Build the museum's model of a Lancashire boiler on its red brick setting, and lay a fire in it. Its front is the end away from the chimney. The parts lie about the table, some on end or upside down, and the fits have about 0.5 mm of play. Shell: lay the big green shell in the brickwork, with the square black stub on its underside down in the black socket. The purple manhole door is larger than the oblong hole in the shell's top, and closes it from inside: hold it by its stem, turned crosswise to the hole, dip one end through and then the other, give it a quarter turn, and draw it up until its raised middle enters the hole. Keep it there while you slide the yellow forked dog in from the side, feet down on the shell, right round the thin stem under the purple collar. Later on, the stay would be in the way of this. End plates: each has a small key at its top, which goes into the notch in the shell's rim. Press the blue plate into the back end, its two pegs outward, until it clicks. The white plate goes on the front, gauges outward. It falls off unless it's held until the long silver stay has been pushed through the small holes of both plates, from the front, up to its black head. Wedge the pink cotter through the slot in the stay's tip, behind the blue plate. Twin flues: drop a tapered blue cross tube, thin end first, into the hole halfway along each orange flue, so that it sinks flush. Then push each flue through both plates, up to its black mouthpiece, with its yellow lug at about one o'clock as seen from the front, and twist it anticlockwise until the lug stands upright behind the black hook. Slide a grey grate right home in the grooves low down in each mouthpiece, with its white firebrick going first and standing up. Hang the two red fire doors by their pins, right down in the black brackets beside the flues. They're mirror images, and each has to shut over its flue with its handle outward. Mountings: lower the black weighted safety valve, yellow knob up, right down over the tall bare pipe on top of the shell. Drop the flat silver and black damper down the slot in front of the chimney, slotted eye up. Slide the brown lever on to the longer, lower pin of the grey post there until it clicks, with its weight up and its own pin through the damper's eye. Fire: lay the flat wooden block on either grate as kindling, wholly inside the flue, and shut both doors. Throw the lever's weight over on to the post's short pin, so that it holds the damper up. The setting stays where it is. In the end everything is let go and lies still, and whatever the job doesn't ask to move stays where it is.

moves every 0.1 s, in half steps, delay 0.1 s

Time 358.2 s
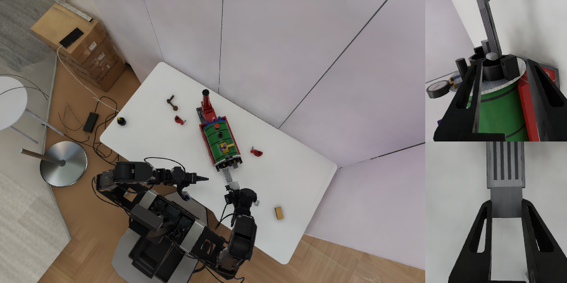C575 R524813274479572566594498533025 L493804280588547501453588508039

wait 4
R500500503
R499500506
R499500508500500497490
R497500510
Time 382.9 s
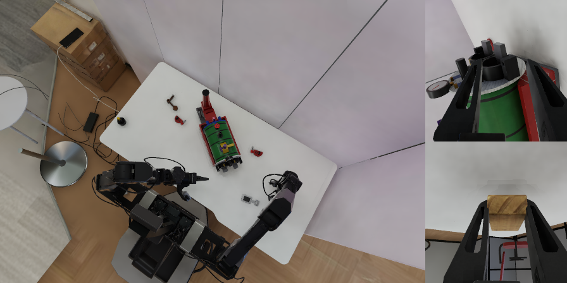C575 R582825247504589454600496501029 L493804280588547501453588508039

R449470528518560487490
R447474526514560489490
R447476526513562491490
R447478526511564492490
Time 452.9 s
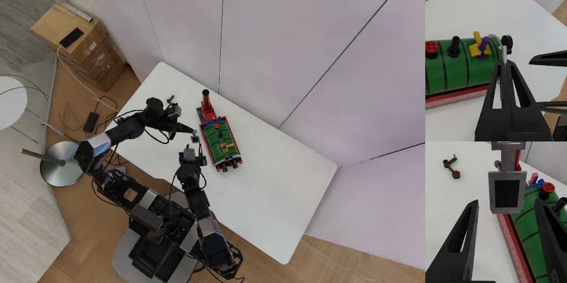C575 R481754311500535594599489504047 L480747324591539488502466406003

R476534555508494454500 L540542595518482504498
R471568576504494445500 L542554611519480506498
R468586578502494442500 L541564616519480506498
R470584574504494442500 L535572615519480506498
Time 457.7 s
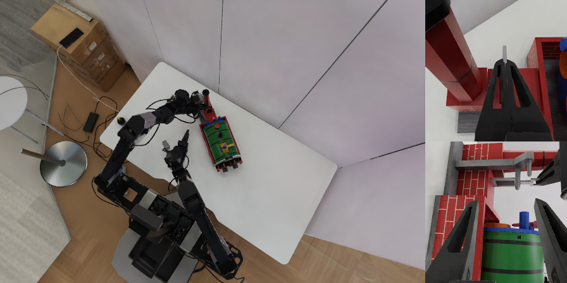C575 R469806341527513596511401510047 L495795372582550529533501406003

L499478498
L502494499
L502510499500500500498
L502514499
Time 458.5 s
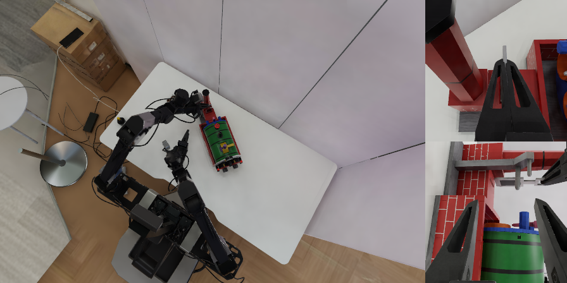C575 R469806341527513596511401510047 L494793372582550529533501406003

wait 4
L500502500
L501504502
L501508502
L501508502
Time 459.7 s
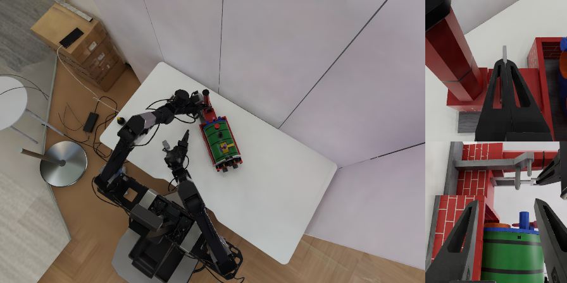C575 R469806341527513596511401510047 L495795373582549530533501406003

L499516498
L499522498
L499522498
L500520500
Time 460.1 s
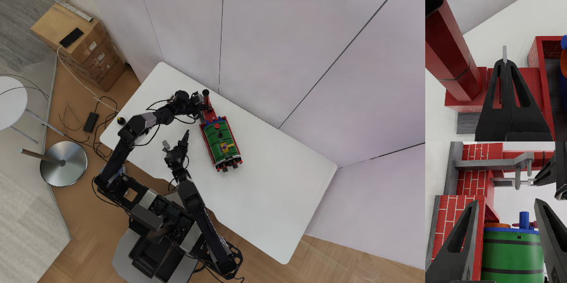C575 R469806341527513596511401510047 L495797372582549529533501406003

L500516500
L500514500
L500514500
L498516501
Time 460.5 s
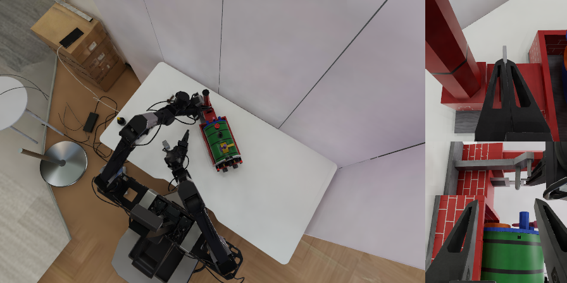C575 R469806341527513596511401510047 L495800372582549529533501406003

L498512501
L500508500
hold
hold
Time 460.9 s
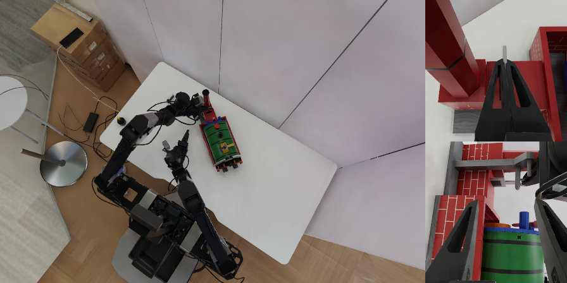C575 R469806341527513596511401510047 L495802372582549529533501406003

hold
L500500500500500500514
L500500500500500500510
L500500500500500500507
hold
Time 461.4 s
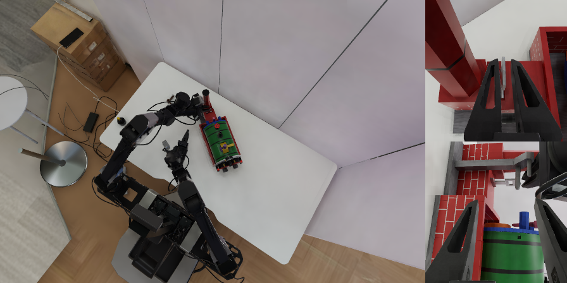C575 R469806341527513596511401510047 L495802372582549529533501406013

hold
hold
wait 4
L490482497500500500514
L478464494500500500514
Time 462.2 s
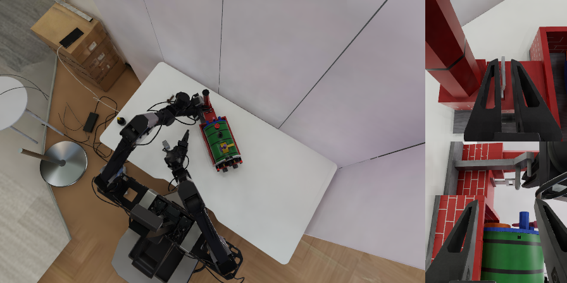C575 R469806341527513596511401510047 L495802372582550529533501406015

L456452498500494503509
L441446504499490506500
L417458509494484512500
L401468514490480517500
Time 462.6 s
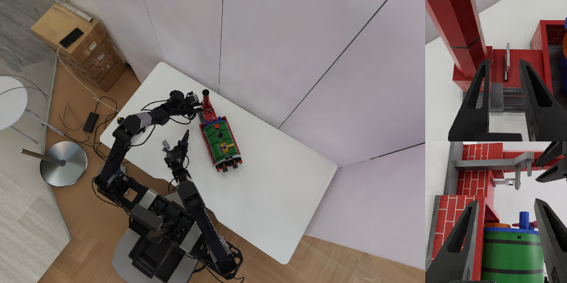C575 R469806341527513596511401510047 L486795372578553532537500407026

L387488526490476520500
L382502535489474523500
L379528542486474525500
L380544543483476525500
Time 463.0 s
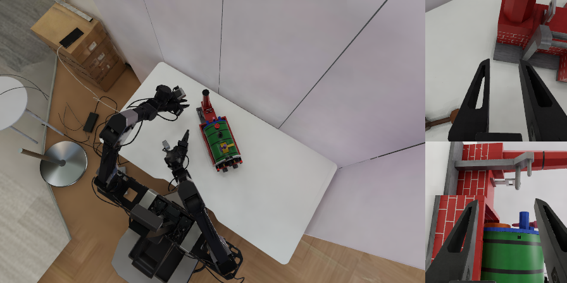C575 R469806341527513596511401510047 L465795377564567539552500414026

L383550544483478525500
L383554544484478522500
L395560540484478519500
L402566535484478519500
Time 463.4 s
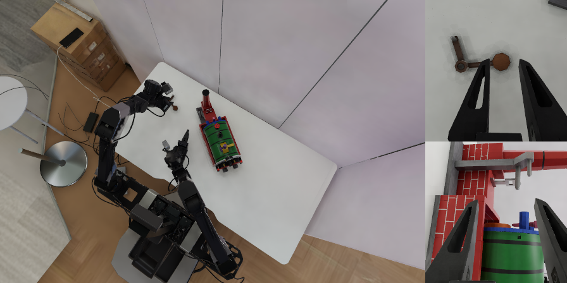C575 R469806341527513596511401510047 L443805384546580538564500423026

L436558525489486516500
L464542519493492510500
L489522513
L500512507
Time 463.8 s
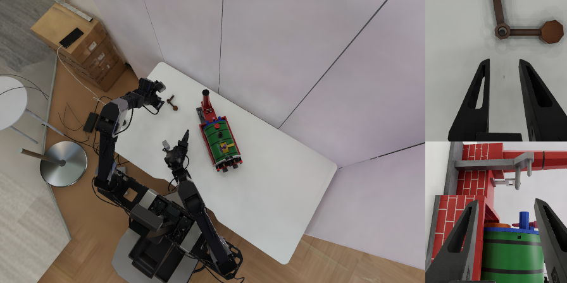C575 R469806341527513596511401510047 L431815389535587536571501429026

L502504503
hold
hold
hold
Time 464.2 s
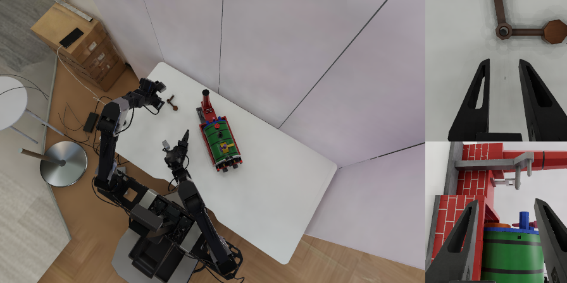C575 R469806341527513596511401510047 L431816389534587536571501429026

hold
L512512506500502497512
L523524511499502496512
L524538512499502498507
L522542513
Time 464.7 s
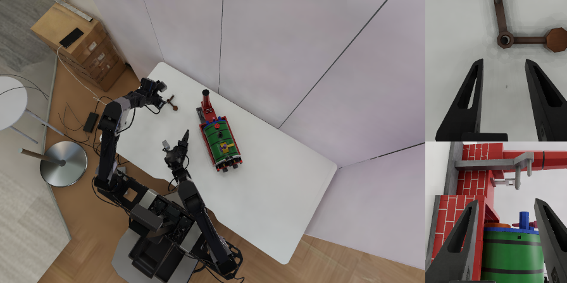C575 R469806341527513596511401510047 L433819391535586536570501429037

L517536513
L513530511
L510524507
L510520507
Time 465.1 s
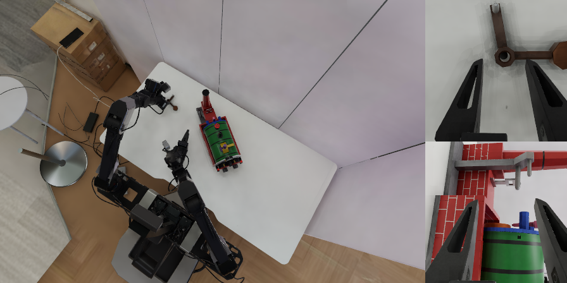C575 R469806341527513596511401510047 L435825394536586536570501428038

L508514504
L507510502
L504504502
hold
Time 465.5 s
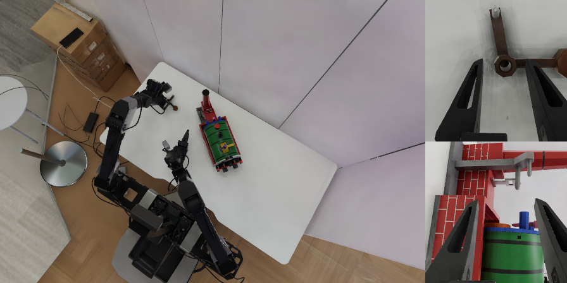C575 R469806341527513596511401510047 L436828394536586536570501428038

hold
hold
L502500499500500500462
L502500499500500500462
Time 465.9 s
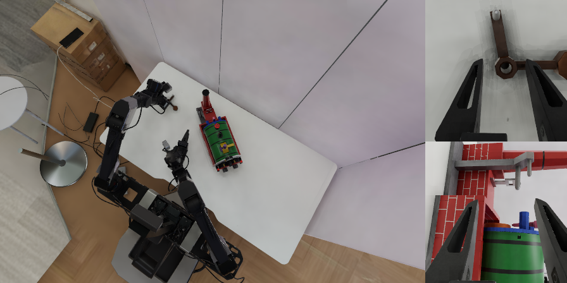C575 R469806341527513596511401510047 L436828395536586536570501428031

L502500499500500500476
L502500499500500500483
L502500499500500500483
L500500497500500500483
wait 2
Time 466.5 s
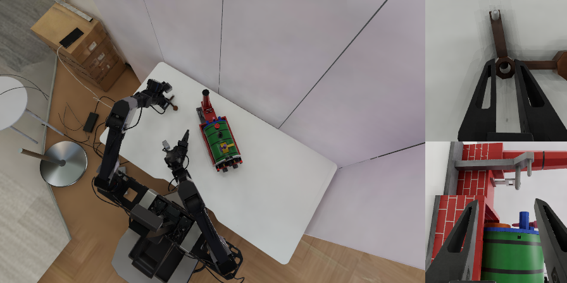C575 R469806341527513596511401510047 L437828395536586536570501428018

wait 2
R513478498498500507500 L507476492
R526456495495500514500 L515452487499502498490
R548428484493502525500 L548438454494508495490
R565414474489504533500 L575434427490512493490
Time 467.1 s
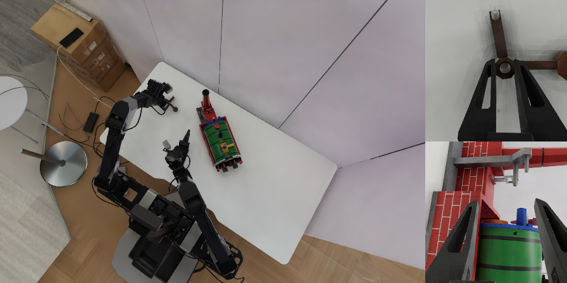C575 R472802340525517595517402513047 L438825391535588533570499428018

R577418453483506535500 L591446401488518494490
R582422439483508537500 L588460390489518496490
R584434425483510537500 L578474383494522502490
R587442419483514535500 L573482379496526505490
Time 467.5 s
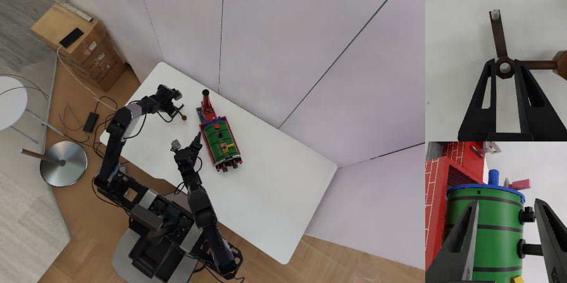C575 R485787331522533592542412521047 L454816373540588523562492422018

R591450415485518533500 L565488375502530509490
R593452414487518532500 L556492374507532510490
R601454415490522530500 L545496370510534510490
R605454417491526529500 L539496367510536510490
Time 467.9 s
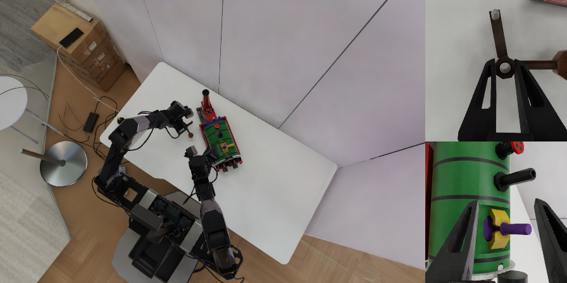C575 R502778315522547585565427523047 L465815350538591517547497412018

R605458417495528526500 L529496367512538509490
R604458416496528525500 L524496368513540508490
R601462408496530525500 L521498367511542504490
R598462403499532526500 L526500367510546503490
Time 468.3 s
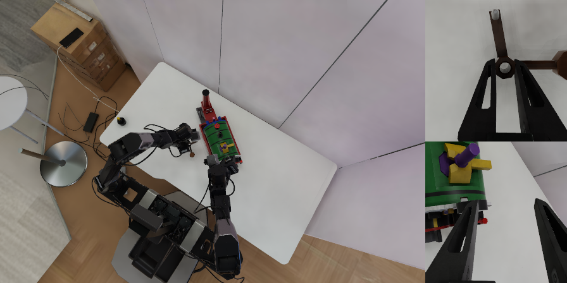C575 R522770299528555579580442513047 L471816324536592514523506403018

R586468394499532526500 L548508380502548496490
R580472389499534526500 L571516391494550489490
R567478381502534526500 L583526414488544484490
R557482378503536528500 L586536431484540482490
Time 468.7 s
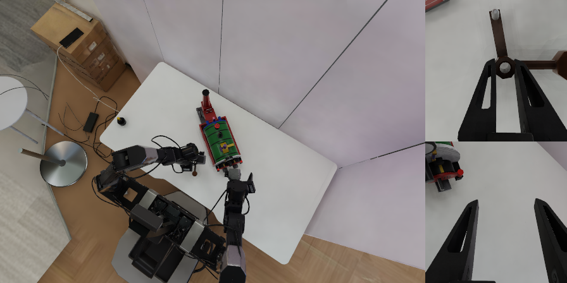C575 R538765279534562571590458494047 L480818301542591502491506401018

R545488372503538528500 L564534458489526486490
R535492369503538528500 L539528479494514492490
R520500369506538528500 L516518491498506497490
R510506368507540530500 L512508499
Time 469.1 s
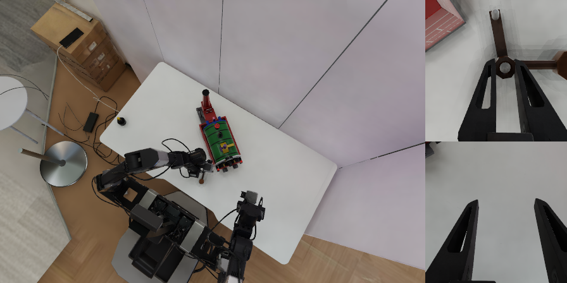C575 R546763255538567564592477470047 L490825294547587489476500403018

R495512375507538527500 L507502500
R488516382507540527500
R484514417507528520500
R488510447504518512500
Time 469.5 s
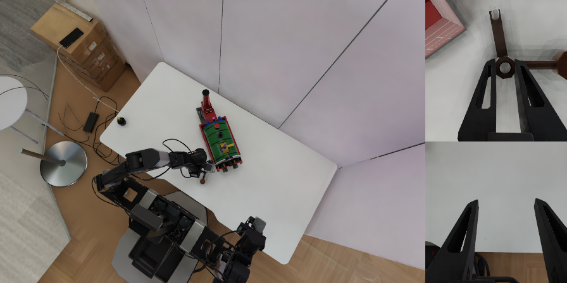C575 R545765232540572557585495447047 L491825294548587488475501403018

R494508475500510507500
R497508485499506506500
R496506495
R498506497
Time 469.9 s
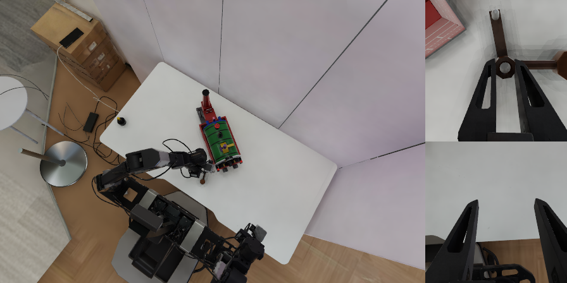C575 R544766228540573556581500441047 L491825294548587488475501403018

hold
hold
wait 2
L498506501
L498510504
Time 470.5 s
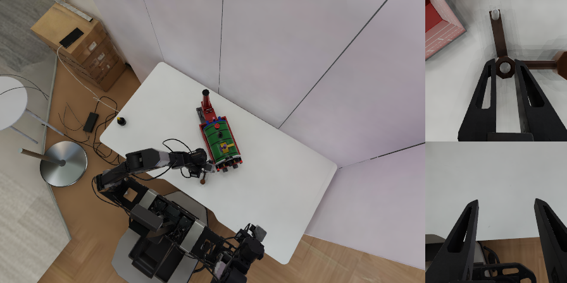C575 R544767227540573555581500441047 L491825294549586488475501403018

L497516502499500498490
L496518501
L493514500
L494508502
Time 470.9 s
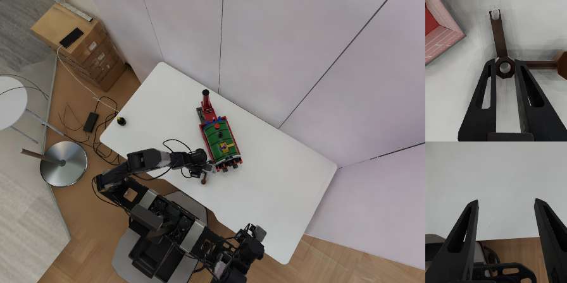C575 R544767227540573555581500441047 L492827294550585488474501403018

L496504501
L496502501
hold
L496502501
hold
L498502501500500500522
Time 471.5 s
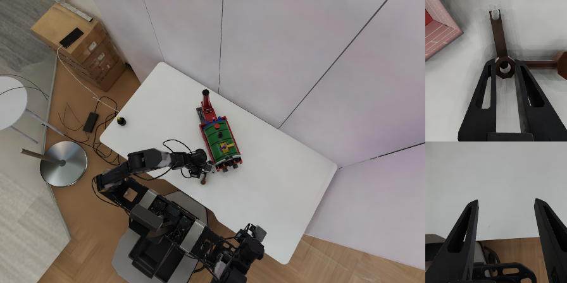C575 R544767227540573555581500441047 L492828293550586488474501403018

L500500500500500500522
L500500500500500500518
hold
hold
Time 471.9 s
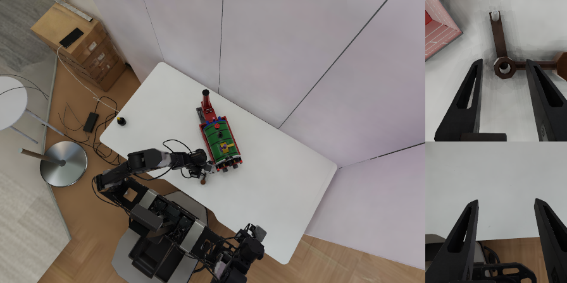C575 R544767227540573555581500441047 L492828293550586487474501403038

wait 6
R500500520497496502500 L494478509500498500500
R501500539493494508500 L487456517500496497500
R496506572489488513500 L474424539501486494500
R493508595488484514500 L463408555501478494500
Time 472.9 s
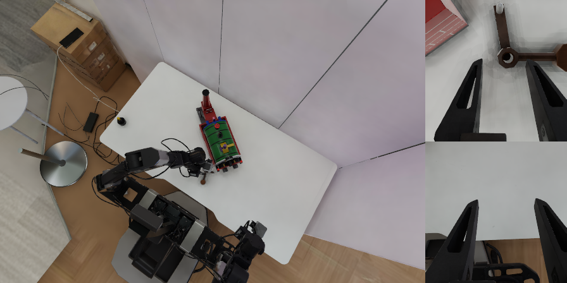C575 R543767232536576555582502443047 L490823295550586488476501403038

R479520610485482513500 L450404567502472496500
R469526617485482513500 L442404570504470495500
R454536616482480513500 L431408568504468495500
R447542614483482510500 L425412567502466496500
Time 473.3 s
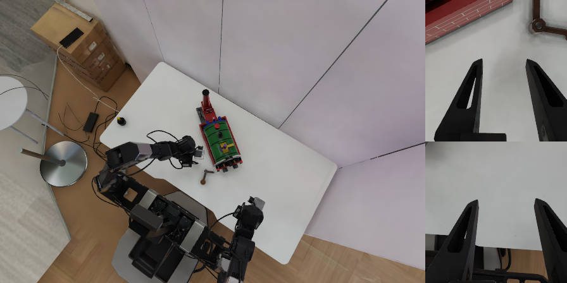C575 R539771251522584550587506452047 L480806307553584499494502400038

R436550605483484507500 L416416562502464496500
R428556598485484506500 L413420557504462495500
R421562588484484505500 L407424549502462493500
R418568581484484502500 L400428544502462493500
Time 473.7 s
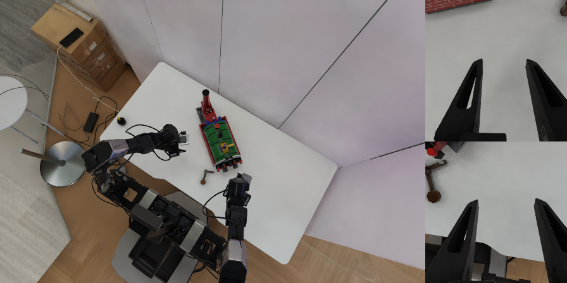C575 R527781270512590542591507460047 L464791319554583513518503402038

R411574571484484499500 L395432536504462495500
R406576562484486499500 L391434528505460494500
R404582551487486499500 L390440519505460494500
R404586546486486498500 L387446512504460492500
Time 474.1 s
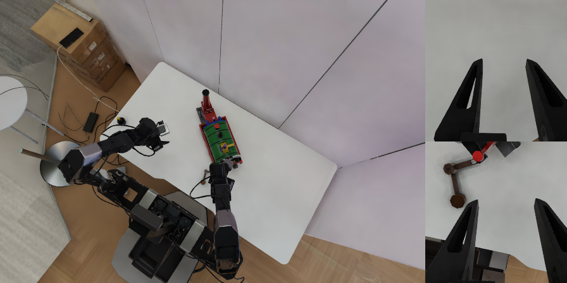C575 R510795283508594533594504467047 L444779326552581528543504410038

R411590534488488497500 L384452501504458492500
R413590527489490496500 L381458493505456494500
R441570514492492496500 L381464481505456494500
R462550513496494498500 L382470475507456492500
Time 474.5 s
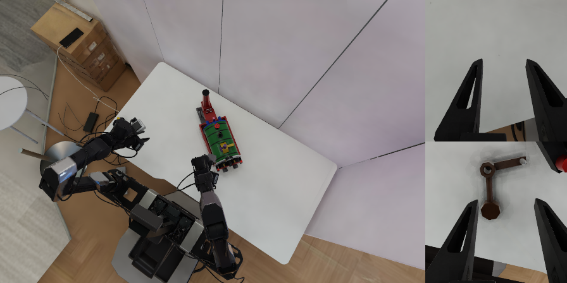C575 R494811288507596526596500474047 L422770326544578544567503426038

R487522509 L391478466507458492500
R496504511 L400486462507458492500
R498498507 L427494469505470494500
R499498506 L453496477504480495500
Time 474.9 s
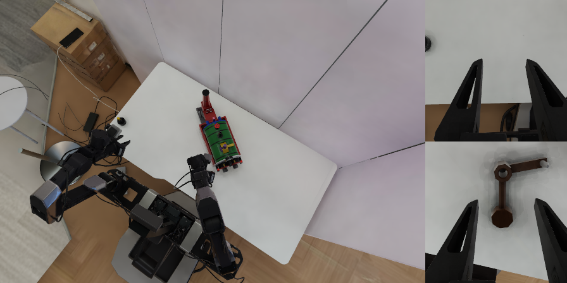C575 R491816290507597524597499475047 L402767320534575557585502447038

R498498504 L476502488500488497500
R498498504 L488504494498494501500
L496502498
L497500500
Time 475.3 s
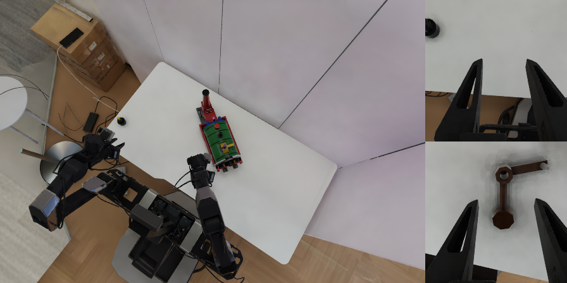C575 R491816290507597525597499475047 L397767318531574560588501453038

hold
hold
R504522505501502502491
R504538509502502503491
R507538502498502501494
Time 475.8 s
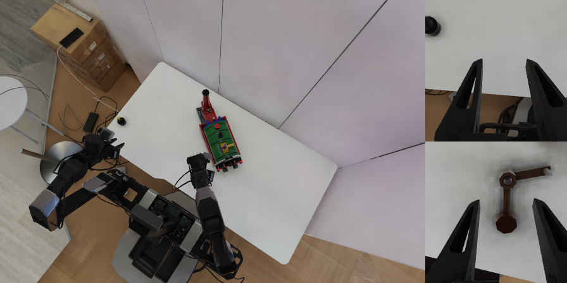C575 R491817292506596528597501475042 L397767317530574560589502454038

R509536498
R505530504
R504528505
R504526502
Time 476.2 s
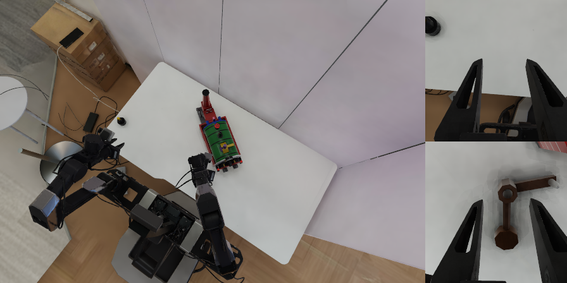C575 R491823293507596527597501474039 L397767317530574560589502454038

R506520501
R503516500
R503516500
R503518500
